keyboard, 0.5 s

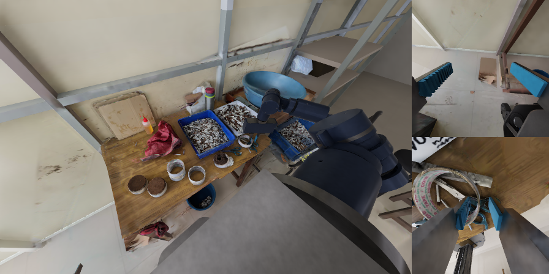R 292 625 518, -1 100 -1, 100 1 1, 28. L -543 764 -78, -44 69 57, 78 -1 62, 92. Base. Head -38 50. Camera 656, 1 76 65, 100 -1 0

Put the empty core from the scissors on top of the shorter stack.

R> f2 x28
